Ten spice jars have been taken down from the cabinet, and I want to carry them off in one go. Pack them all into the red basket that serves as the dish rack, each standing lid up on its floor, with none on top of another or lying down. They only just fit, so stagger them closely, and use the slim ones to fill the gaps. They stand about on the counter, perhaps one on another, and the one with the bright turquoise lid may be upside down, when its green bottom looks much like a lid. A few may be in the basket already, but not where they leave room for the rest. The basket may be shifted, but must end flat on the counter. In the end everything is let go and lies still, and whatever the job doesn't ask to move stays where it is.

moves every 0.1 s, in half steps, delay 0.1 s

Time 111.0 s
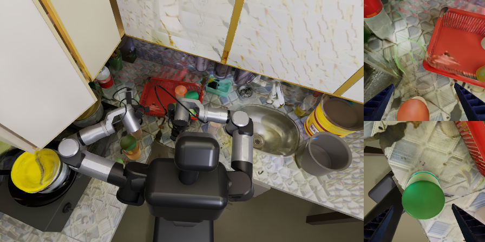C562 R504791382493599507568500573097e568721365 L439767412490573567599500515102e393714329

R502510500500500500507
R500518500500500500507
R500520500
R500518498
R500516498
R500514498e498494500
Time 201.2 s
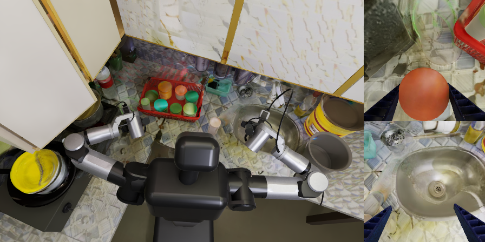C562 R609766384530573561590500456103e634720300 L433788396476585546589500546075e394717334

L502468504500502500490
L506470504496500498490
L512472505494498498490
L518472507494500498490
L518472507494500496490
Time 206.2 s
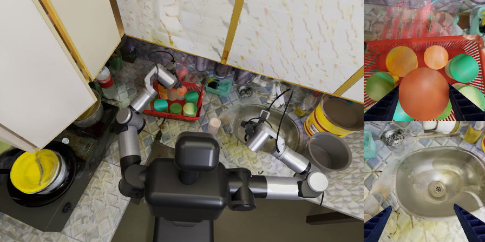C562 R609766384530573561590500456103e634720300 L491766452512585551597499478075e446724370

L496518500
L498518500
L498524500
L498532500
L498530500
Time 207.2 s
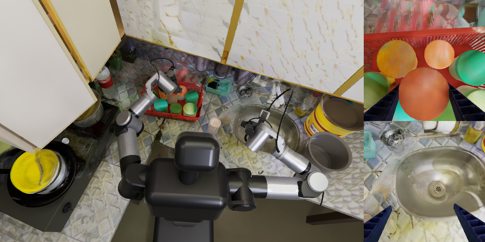C562 R609766384530573561590500456103e634720300 L490779452512585551598500478075e444731369

L500518500
L500516498
L502514498
L500512500
L500512500
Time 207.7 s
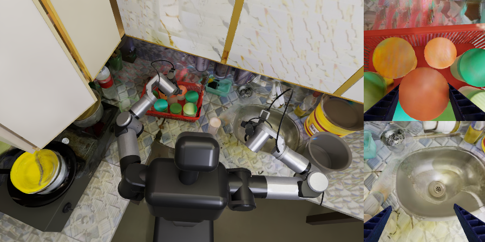C562 R609766384530573561590500456103e634720300 L490782452512585551598500478075e443733369

L500512500
L502510500
L500510500
L500510500
L500512500
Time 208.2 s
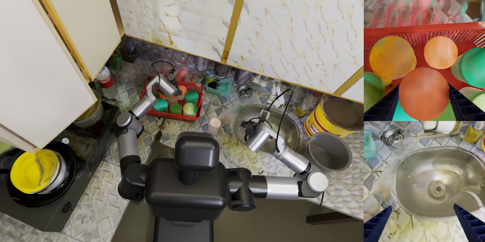C562 R609766384530573561590500456103e634720300 L491785452512585551598500478075e443734369

L500510500
L498510498
L500510500
L500510500
L500510500
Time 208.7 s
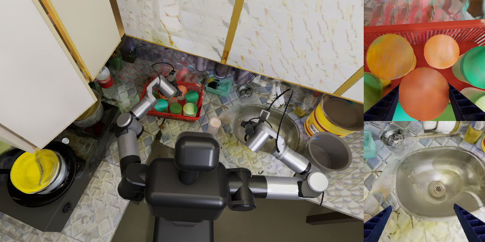C562 R609766384530573561590500456103e634720300 L491787452512585551597500478075e443735369

L498508500
hold
hold
hold
hold
L500500500500500502529
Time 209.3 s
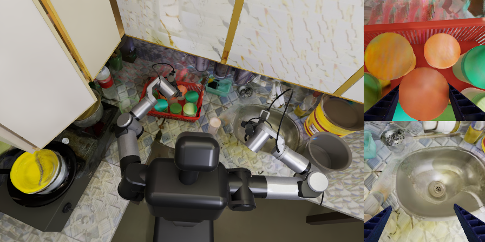C562 R609766384530573561590500456103e634720300 L491788452512585551597500478075e443736368

L500500500500500500529
L500498498500500500524
L500500498500500500506
L500488498
L500478500
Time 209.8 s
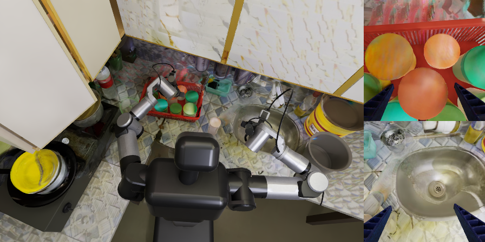C562 R609766384530573561590500456103e634720300 L490787452511585551597500478102e443735369

L502468500
L500470498
L498470500
L500470500
L500470500
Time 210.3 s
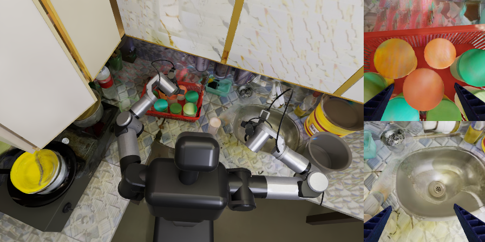C562 R609766384530573561590500456103e634720300 L491779452511585552597500478102e444732369

L500478498
L500490498
hold
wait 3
L516502495500506500500e502502500
L563506479504522500500e508514500
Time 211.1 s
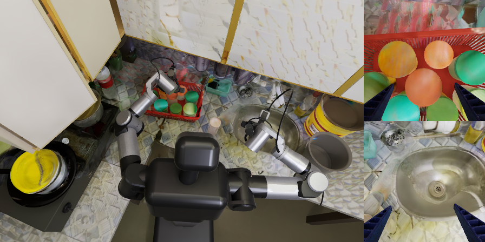C562 R609766384530573561590500456103e634720300 L491777452512585551597500477102e444731369

L624512454510542498500e514528499
L670514420516558493500e518540497
L691510387518566491500e520548495
L695502354517570487500e524550493
L680490337517568483500e524548491
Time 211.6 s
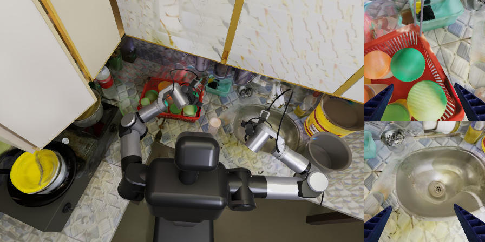C562 R609766384530573561590500456103e634720300 L534778429544576548573500432102e448739368

L646482339515560481500e520542491
L607480361511546483500e516532491
L560486411506528490500e510520494
L522496463502512496500e504508498
L504500494
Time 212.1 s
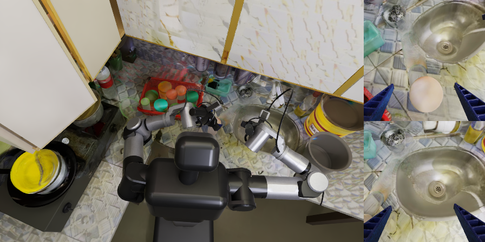C562 R609766384530573561590500456103e634720300 L558774401567566535546500411102e452747367

hold
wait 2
L500512500500500500495
L500520500500500500495
L500524500
L500520500
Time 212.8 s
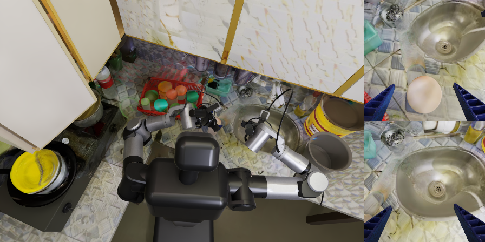C562 R609766384530573561590500456103e634720300 L558776401567566534545500411098e452748366

L500520498
L500518498
L502516498
L502514498
L500514500
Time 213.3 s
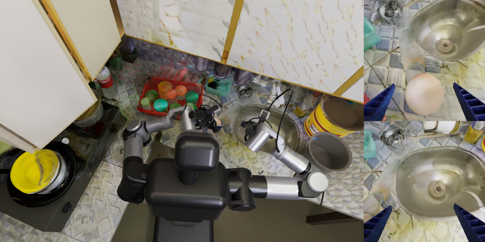C562 R609766384530573561590500456103e634720300 L558780401567566534545500411098e451750365

L500512500
L500510500
L502510500
L502512500
L500512498
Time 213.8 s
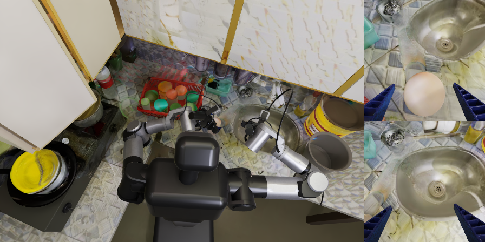C562 R609766384530573561590500456103e634720300 L558783401567566534545500411098e451752365

L500510498
L502510500
L502510500
L500512498
L500510498
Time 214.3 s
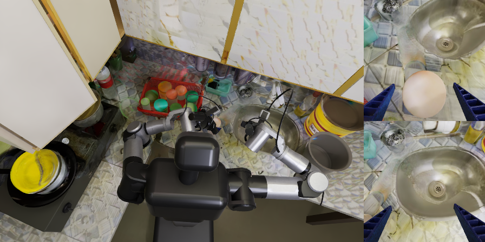C562 R609766384530573561590500456103e634720300 L558785401567566534545500411098e451753364

L500508498
L502504500
hold
hold
hold
L502502498500500500460
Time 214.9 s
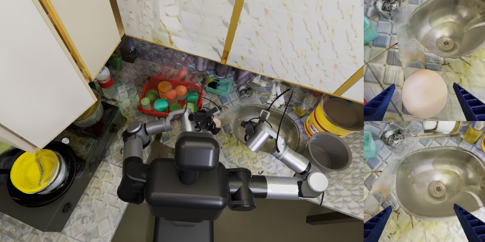C562 R609766384530573561590500456103e634720300 L558786401567566534545500411098e450754364

L500502500500500500460
L500502500500500500460
L500502500500500500460
L500502500500500500460
L500502500500500500460
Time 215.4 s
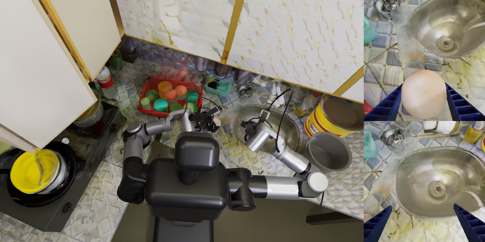C562 R609766384530573561590500456103e634720300 L558786401567566534545500411067e451753364

L498490500498498502490
L498478500498494502490
L500466500498494502490
L502462500500496500490
L502464500500496500490
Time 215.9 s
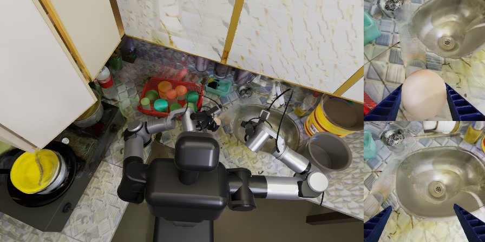C562 R609766384530573561590500456103e634720300 L557782401564568536549500413067e452750365

L502466498498494500490
L502464498498494500490
L502464500
L498464500498492502490
L494466502496484506490
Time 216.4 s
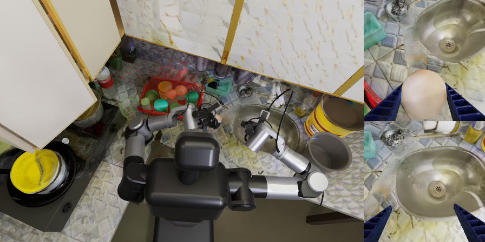C562 R609766384530573561590500456103e634720300 L557775401561569538553499415067e455746367

L496466502496484506490
L494466502496484504490
L496478500498490502490
L498478500498492504490
L494474502496486506490
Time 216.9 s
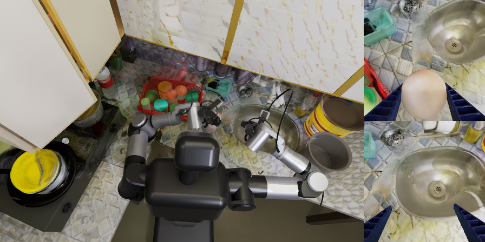C562 R609766384530573561590500456103e634720300 L554769401551574543565500424067e461739369

L496466504496484504490
L494466504496484506490
L496476502498490504490e510458504
L500476502500490502490e508454504
L496474506500486506490
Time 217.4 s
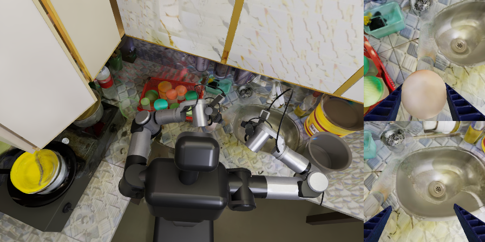C562 R609766384530573561590500456103e634720300 L553763402543578546573500432067e466731369

L500468502498486506490
L502474500498488504490
L502472502500490504490e514446495
L504470502500488504490e514436493
L502464508502488506490
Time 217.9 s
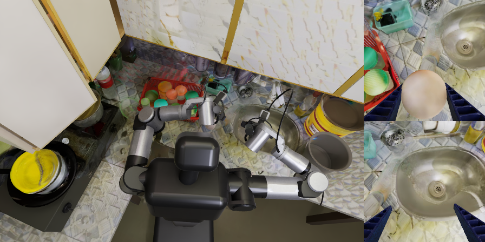C562 R609766384530573561590500456103e634720300 L553757402533580550580503441067e471721368

L502472504500490504490
L502486500
L502494498e500484498
L502496498e496486498
L498496502
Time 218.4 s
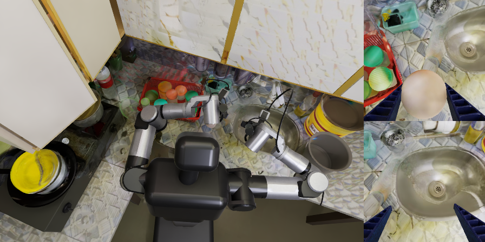C562 R609766384530573561590500456103e634720300 L554753403529581551583505445067e474714367

L500498500
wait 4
L493494520500498498490e492500502
L466490578500490492490e468504510
L417484652501478484490e437512515
L358486711505466480490e413518516
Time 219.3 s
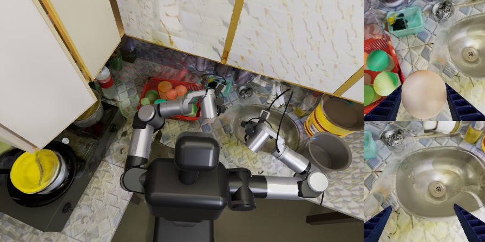C562 R609766384530573561590500456103e634720300 L549751414530579553586502449067e469714368

L293494738509458482490e398522511
L231504733513454487490e394522503
L324506629506472494490e438514499
L313512601508472500490e444512495
L259510612514470503490e429512489
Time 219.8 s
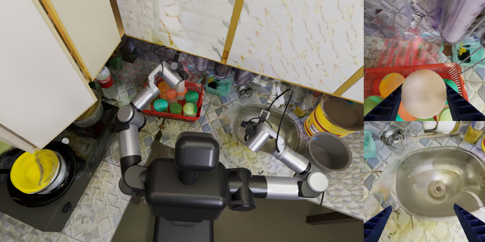C562 R609766384530573561590500456103e634720300 L500750463520571568597495476067e447718370

L301516574506472506490e445510491
L368512537504482502490e464508492
L393504529506488504490e470506491
L417508514502488502490e478504493
L494500502
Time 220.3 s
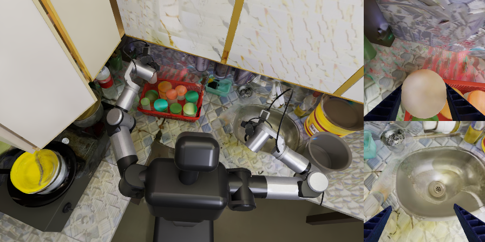C562 R609766384530573561590500456103e634720300 L457753479504566575600500495067e436720368

L504496500
hold
hold
L500510500
L500522500
L500530500
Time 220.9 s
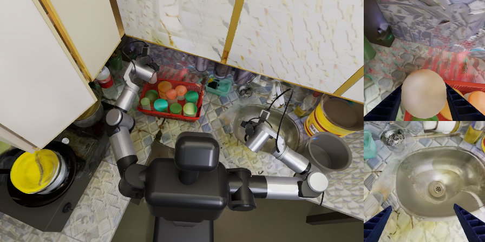C562 R609766384530573561590500456103e634720300 L457755479505566575600499495067e435721367

L498530500
L498530500
L498530500
L498528500
L500528500
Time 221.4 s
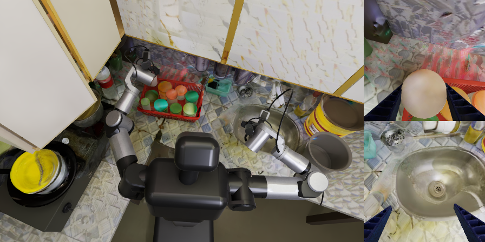C562 R609766384530573561590500456103e634720300 L457762479504566575600499495067e433726367

L500528500
L500530500
L500530500
L502530500
L502528500
